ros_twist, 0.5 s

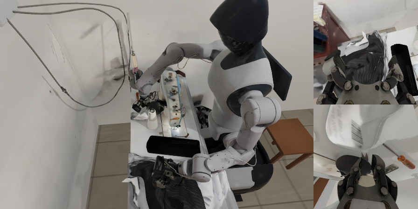R 487 -246 32, -3 -4 -100, 66 -76 1, 27. L 455 351 225, 78 -21 -59, -27 -96 -1, 121. Camera 476 669 1108, -5 -65 -75, -100 9 -1

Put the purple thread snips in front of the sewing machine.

right_twist: {linear: {x: -0.001, y: 0.000, z: 0.000}, angular: {x: 0.00, y: 0.00, z: 0.01}}
right_gripper: {position: 0.027}
left_twist: {linear: {x: 0.000, y: 0.000, z: 0.000}, angular: {x: 0.00, y: 0.00, z: 0.00}}
left_gripper: {position: 0.121}
